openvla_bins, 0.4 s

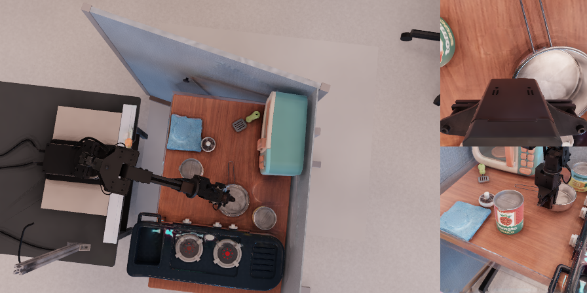R -4 147 1117, 4 13 99, 96 27 -7, 8. Camera 1155, 0 -12 -99

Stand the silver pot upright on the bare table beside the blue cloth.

130 128 115 127 129 127 0
